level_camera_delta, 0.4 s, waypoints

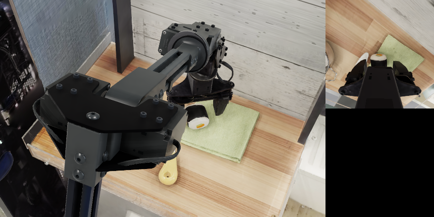R 56 567 406, 0 100 2, 99 -1 15, 56. Camera 606, 0 81 58, 100 0 0

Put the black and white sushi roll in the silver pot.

R499511499498499500444
